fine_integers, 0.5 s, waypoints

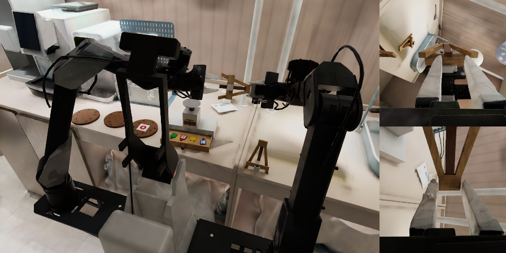R 449 -170 275, 59 74 -32, 43 4 90, 31. L 380 -56 307, 74 -59 -32, 43 4 90, 34. Camera -317 -201 652, 76 26 -59, 32 -95 0
44914,-17018,27476,11382,21128,16962,3115,38000,-5597,30686,15863,10861,4091,3356

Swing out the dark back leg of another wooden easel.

44956,-16956,27628,11329,21113,16981,2018,39648,-7320,29541,15972,10837,4054,3380
